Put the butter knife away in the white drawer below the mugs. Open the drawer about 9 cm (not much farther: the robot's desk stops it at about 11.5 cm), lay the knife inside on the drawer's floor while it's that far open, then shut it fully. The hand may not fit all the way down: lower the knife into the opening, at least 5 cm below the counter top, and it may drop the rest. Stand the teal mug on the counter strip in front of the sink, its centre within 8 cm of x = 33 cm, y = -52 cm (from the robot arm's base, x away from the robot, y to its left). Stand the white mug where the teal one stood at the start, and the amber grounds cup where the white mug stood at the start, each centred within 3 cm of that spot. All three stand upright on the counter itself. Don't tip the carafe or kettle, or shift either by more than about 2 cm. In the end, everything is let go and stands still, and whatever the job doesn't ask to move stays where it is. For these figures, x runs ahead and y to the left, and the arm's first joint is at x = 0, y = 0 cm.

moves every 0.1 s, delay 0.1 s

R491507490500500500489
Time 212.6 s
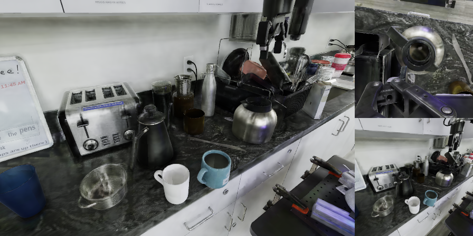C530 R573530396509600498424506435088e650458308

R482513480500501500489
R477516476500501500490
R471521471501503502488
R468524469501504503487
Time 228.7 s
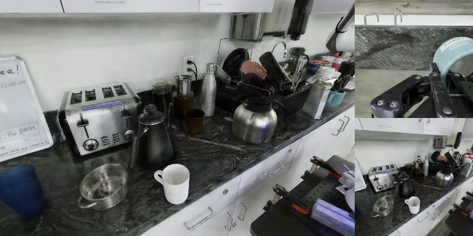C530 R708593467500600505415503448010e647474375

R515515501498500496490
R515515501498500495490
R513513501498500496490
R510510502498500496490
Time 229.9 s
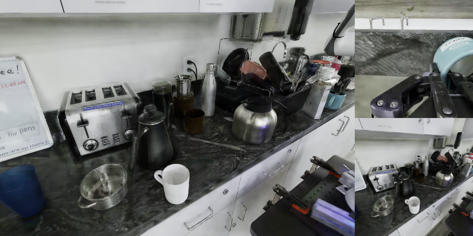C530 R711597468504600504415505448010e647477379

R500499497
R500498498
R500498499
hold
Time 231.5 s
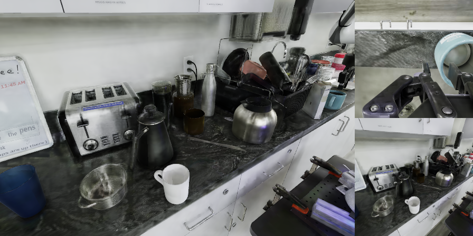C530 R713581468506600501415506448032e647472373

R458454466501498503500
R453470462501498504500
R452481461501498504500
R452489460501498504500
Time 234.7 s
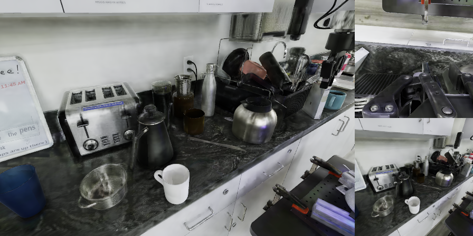C530 R626554396504600500419503442032e662472282

R447507464500498505500
R447508464500498505500
R447508464500497505500
R448508465499497505500
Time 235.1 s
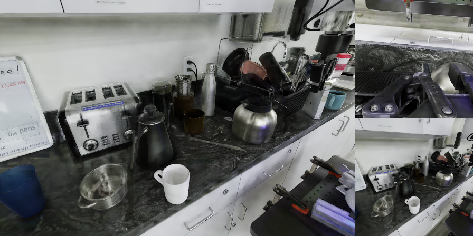C530 R612555388503600500419502441032e665474280

R449508465499497505500
R449509466499498505500
R449510467499498505500
R449511469499498505500
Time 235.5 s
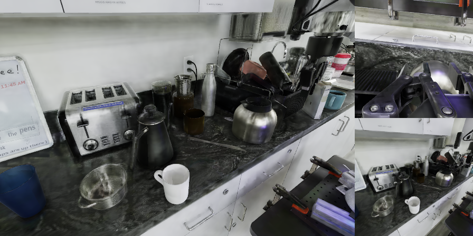C530 R599555380502600499420502440032e668474281

R448511471499498505500
R447512473499498505500
R445514474498498504500
R444514475497498504500
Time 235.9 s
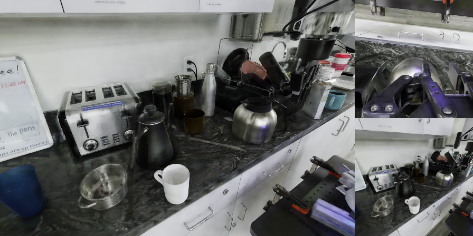C530 R587556372500600501421501439032e669474283

R443514476496498503500
R442512476495498503500
R440512476495499503500
R440512476495499503500
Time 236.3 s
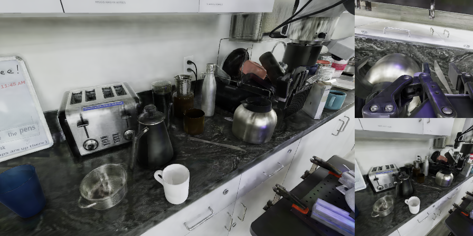C530 R574558366499600502422501437032e667470287

R440512476495499503500
R440513475495498503500
R441513475495498503500
R441514475495499503500
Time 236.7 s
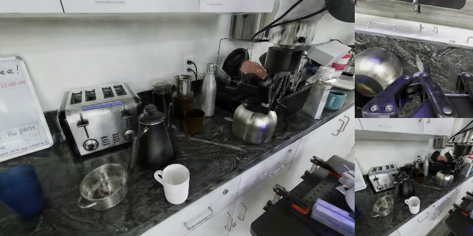C530 R560559361499600502423500437032e660465293

R441514474494499503500
R441515473494499503500
R441515473494499502500
R441516472494499502500
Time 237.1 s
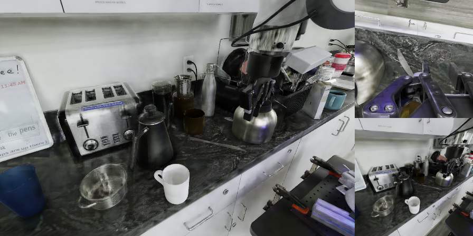C530 R547561356498600502423500436032e652461300

R442517473494499502500
R443518475495499502500
R444519477495499502500
R446520480496499501500
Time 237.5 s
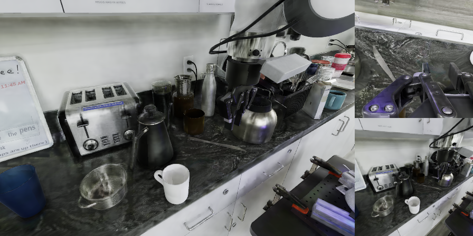C530 R532563348497600500424497435032e642458307

R446522481497499501500
R446524482497498501500
R446525481496498501500
R451528481496499501500
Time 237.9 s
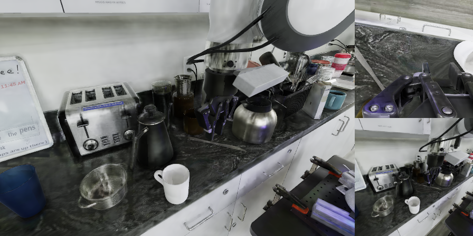C530 R519567343496600500424497435032e632457316

R456528483496499501500
R463527484496499501500
R469525485496499501500
R474521486496499502500
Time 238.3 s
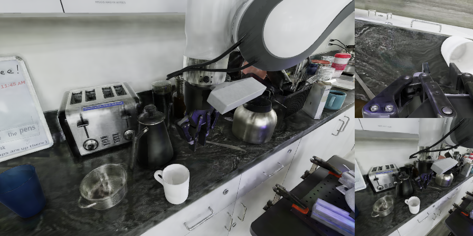C530 R509573340497600499424497435032e621458326

R478517486496499502500
R483516487497499502500
R487515487497499501500
R489516487498499501500
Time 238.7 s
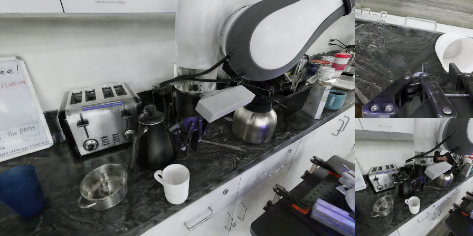C530 R505577339496600498424496435032e616460331

R490516488498499501500
R490517488497499502500
R490516488497498502500
R491514489497498502500
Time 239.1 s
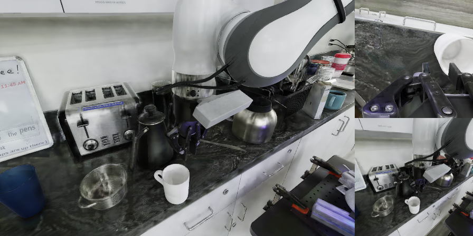C530 R504579339496600498424496435032e615460332

R492511490497499501500
R493509490
R493508490
R494508491
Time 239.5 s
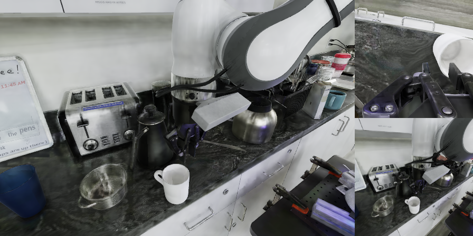C530 R503580338496600498424496435032e613461333

R494508491
R494507491
R496506494
R497503496
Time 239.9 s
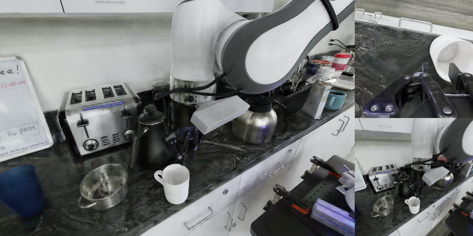C530 R502582337496600496425494434032e612461334

hold
hold
R501498500
R502498501
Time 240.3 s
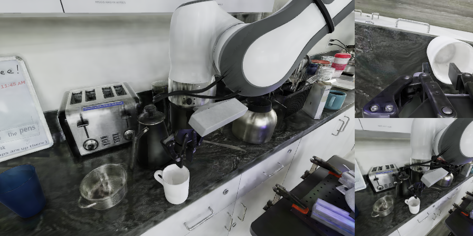C530 R501583336495600495425493434032e611462335

R502499501
R502499502
R502499502
R502499502
R502499502
R502499502
R502499502
R502499502
R502499501
R502499501
R502499500
R502499500
R502511499
R501522499
R501524499
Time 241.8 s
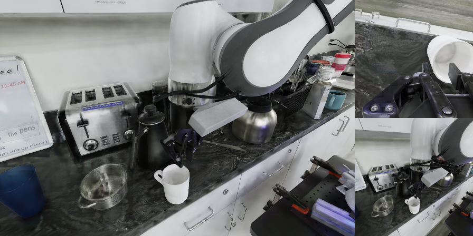C530 R501583336495600496425494434032e611462335

R499529497
R497531496
R496531497
R495526497
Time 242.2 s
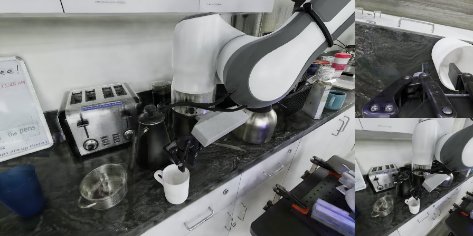C530 R503588337495600498425495434032e610463337

R495524496
R495521496
R496520496
R496520496
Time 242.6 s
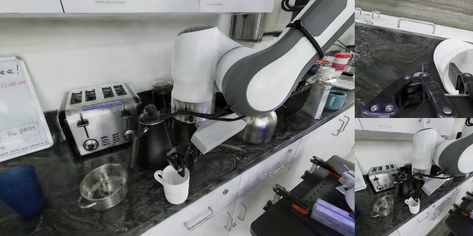C530 R502593337496600497425495434032e607464339

R496518496
R497515496
R497513496
R497509496499500500468
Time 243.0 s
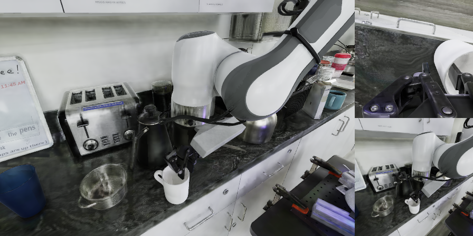C530 R502595337496600497425495434032e606465340

R497506496499500501468
R497506496499500501470
R497507497499500500487
R498507497499500500493
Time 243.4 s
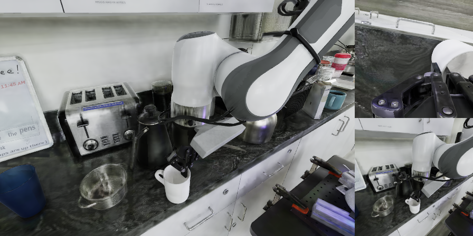C530 R502595336495600497425494434008e606465340

R498507497499500500493
R498507497499500500493
R498507497
R498507497
R499507497
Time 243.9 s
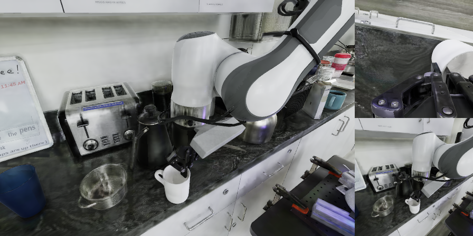C530 R502595336495600497425494434008e606465340

R499507497
R500507498
R500507498
R500507498
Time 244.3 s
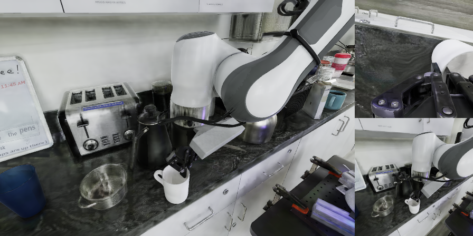C530 R501595336495600497425494434008e606465339

R504487500
R508466502
R519459509
R530453517
R537454522
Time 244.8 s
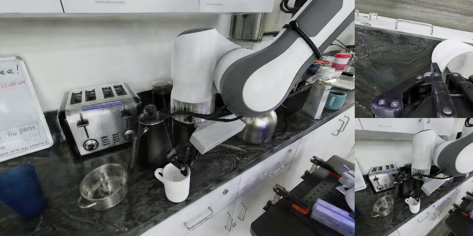C530 R502592337495600495424493435008e608464338

R547465525
R553476525
R554484524
R552495524
